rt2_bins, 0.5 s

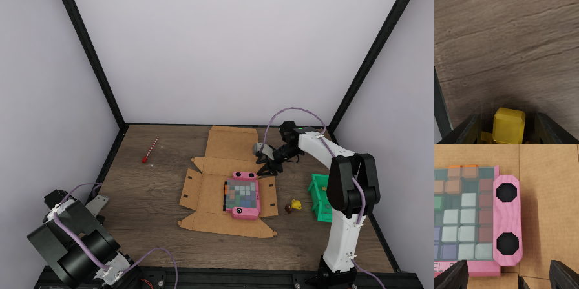R 395 -127 101, 3 62 -78, 100 -7 -2, 55. L 180 496 18, 29 13 -95, -22 -96 -20, 37. Camera -130 48 804, 68 0 -73, 2 -100 1

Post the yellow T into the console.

0 128 128 128 128 128 128 93 128 128 128 128 128 128 198
